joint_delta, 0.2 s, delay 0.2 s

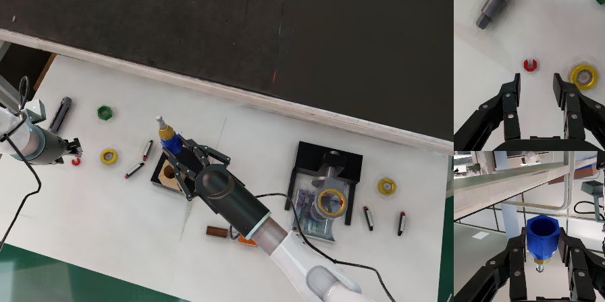R joints 55 -68 -81 64 33 -34 102, 479 166 230, 54 84 1, -84 54 7, 35. L joints -122 44 139 -66 74 46 -136, 454 454 73, 20 13 -97, 55 -84 1, 40. Camera 232 5 931, 34 7 -94, 20 -98 0

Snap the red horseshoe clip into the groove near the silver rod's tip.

R500500500500500500500465 L512498510493516476478499
